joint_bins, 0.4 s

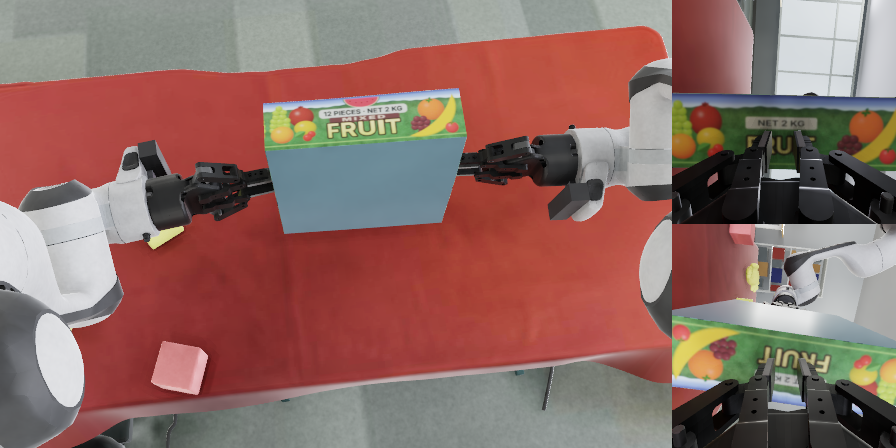R joints -18 37 -6 -111 76 77 70, 551 -206 181, 7 100 0, -10 0 100, 21. L joints 17 33 -8 -118 -84 91 12, 561 88 178, 11 -99 0, 7 1 100, 21. Camera 149 30 1001, 38 -5 -93, -13 -99 0

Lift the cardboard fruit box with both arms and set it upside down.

134 105 129 96 149 160 173 64 126 106 127 103 110 157 82 64
